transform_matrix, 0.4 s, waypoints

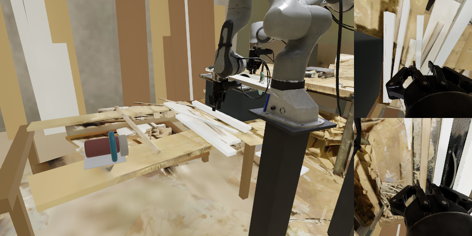R 685 -67 416, -1 -1 -100, -8 100 -1, 26. L 441 347 286, 6 2 -100, -39 92 0, 45. Camera -658 980 723, 88 -31 -37, -33 -94 0
right matrix: -0.996 -0.084 -0.014 0.685 -0.084 0.996 -0.008 -0.067 0.015 -0.007 -1.000 0.416; gripper: 0.026
left matrix: -0.918 -0.392 0.059 0.441 -0.391 0.920 0.022 0.347 -0.063 -0.002 -0.998 0.286; gripper: 0.045

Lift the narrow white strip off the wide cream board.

right matrix: -0.996 -0.084 -0.015 0.685 -0.084 0.996 -0.007 -0.067 0.015 -0.006 -1.000 0.439; gripper: 0.035
left matrix: -0.918 -0.391 0.064 0.444 -0.391 0.920 0.024 0.348 -0.068 -0.003 -0.998 0.220
